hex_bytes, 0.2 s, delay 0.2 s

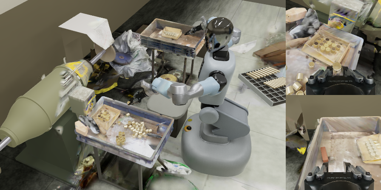R 425 1455 2673, -75 58 31, 39 2 92, 37. L -94 1480 1678, -71 69 14, 2 -18 98, 22. Camera 1629, 0 64 77, 100 0 0

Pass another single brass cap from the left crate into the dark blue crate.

8945427DD91F97E76DA2B758A4173D5D471877AE38
